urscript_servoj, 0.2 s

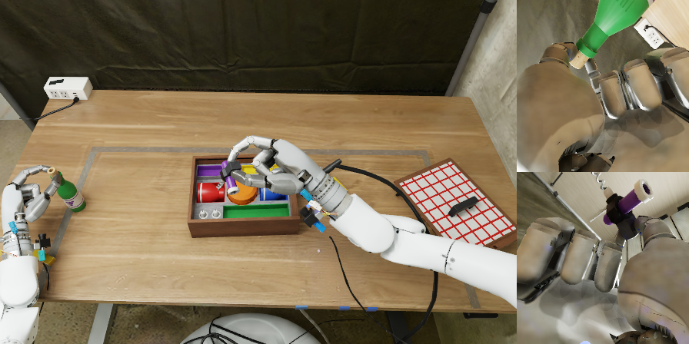R joints -8 -63 -88 -106 21 46 -24, 426 29 361, -24 97 -5, -95 -25 -19, 12, tips -59 -154 224, -57 -175 225, -31 -147 129, -10 -149 125, 9 -156 118. L joints 54 27 -6 -47 -6 -47 11, 569 478 151, 79 -59 -12, 60 80 5, 13, tips -46 154 215, -48 180 218, -20 149 122, 1 151 118, 20 157 110. Camera 26 -13 889, 59 0 -80, -1 -100 0
servoj([-0.1470, -1.1013, -1.5276, -1.8497, 0.3597, 0.8074, -0.4105]) # right
rq_move(222) # right
set_thumb([-0.059, -0.154, 0.224]) # right
set_index([-0.057, -0.175, 0.225]) # right
set_middle([-0.031, -0.147, 0.129]) # right
set_ring([-0.010, -0.149, 0.125]) # right
set_little([0.009, -0.156, 0.118]) # right
servoj([0.9482, 0.4758, -0.0963, -0.8177, -0.1068, -0.8178, 0.1850]) # left
rq_move(219) # left
set_thumb([-0.046, 0.154, 0.215]) # left
set_index([-0.048, 0.180, 0.218]) # left
set_middle([-0.020, 0.149, 0.122]) # left
set_ring([0.001, 0.151, 0.118]) # left
set_little([0.020, 0.157, 0.110]) # left

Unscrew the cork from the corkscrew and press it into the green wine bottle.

rq_move(255) # right
set_middle([-0.031, -0.147, 0.130]) # right
set_little([0.009, -0.156, 0.117]) # right
servoj([0.9594, 0.4774, -0.0964, -0.8334, -0.1081, -0.8018, 0.1833]) # left
rq_move(255) # left
set_thumb([-0.047, 0.153, 0.215]) # left
set_index([-0.048, 0.179, 0.218]) # left
set_middle([-0.020, 0.150, 0.122]) # left
